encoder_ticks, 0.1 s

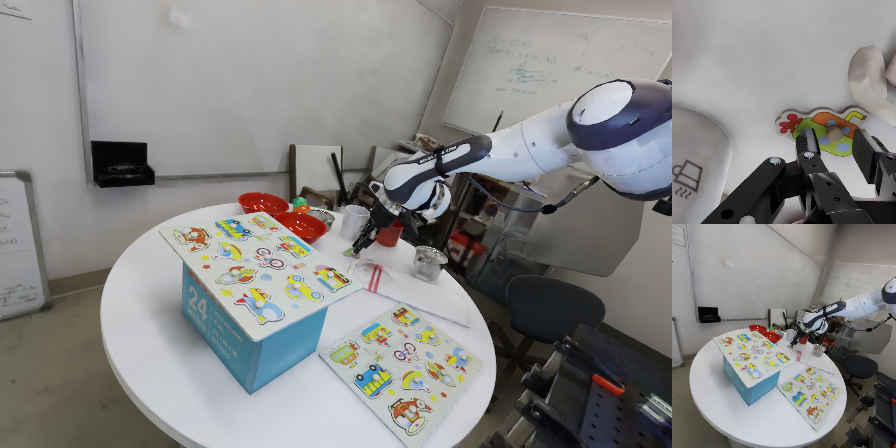R joints -37 80 23 -62 -9 149 -64, 734 -239 23, 28 20 -94, -61 79 -1, 31. Camera 254 499 485, 56 -72 -42, -69 -68 24
1622,2963,2314,1338,1942,3742,1319,31

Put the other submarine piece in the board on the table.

1627,2963,2307,1343,1943,3732,1321,30
